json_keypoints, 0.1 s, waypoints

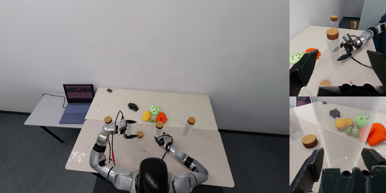R 321 -50 81, 76 56 -33, 59 -80 0, 63. L 268 108 276, 21 -95 -22, -98 -21 -2, 81. Camera -86 37 1017, 64 3 -77, 6 -100 0
{"right": {"points": [230.2, -117.4, 119.7, 297.0, -16.8, 80.6, 346.0, -83.3, 80.5]}, "left": {"points": [243.1, 222.7, 302.6, 218.7, 98.0, 274.7, 317.3, 119.0, 276.9]}}

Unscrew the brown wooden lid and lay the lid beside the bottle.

{"right": {"points": [211.5, -112.9, 122.2, 293.0, -29.6, 86.8, 316.9, -63.6, 86.1]}, "left": {"points": [276.2, 184.3, 295.1, 230.0, 66.3, 264.5, 331.7, 70.5, 264.0]}}
